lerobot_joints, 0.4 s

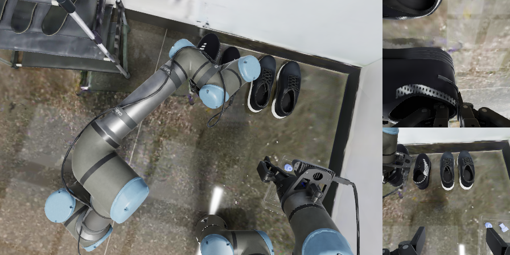R joints -74 -54 -110 -79 84 16, 368 -370 435, 48 0 -88, -2 -100 -2, 87. L joints -119 -133 -53 -103 115 56, 596 -56 180, -6 49 -87, -100 -3 6, 13. Camera 336 -112 1079, 9 3 -100, 27 -96 0
{"right_j1.pos": -73.6, "right_j2.pos": -53.5, "right_j3.pos": -110.2, "right_j4.pos": -79.5, "right_j5.pos": 83.5, "right_j6.pos": 15.8, "right_grip.pos": 100, "left_j1.pos": -119.5, "left_j2.pos": -133.2, "left_j3.pos": -53.1, "left_j4.pos": -102.6, "left_j5.pos": 115.0, "left_j6.pos": 56.0, "left_grip.pos": 15}

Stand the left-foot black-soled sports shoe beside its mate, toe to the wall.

{"right_j1.pos": -73.6, "right_j2.pos": -53.5, "right_j3.pos": -110.2, "right_j4.pos": -79.5, "right_j5.pos": 83.5, "right_j6.pos": 15.8, "right_grip.pos": 100, "left_j1.pos": -119.5, "left_j2.pos": -135.4, "left_j3.pos": -53.2, "left_j4.pos": -101.5, "left_j5.pos": 115.7, "left_j6.pos": 55.7, "left_grip.pos": 0}
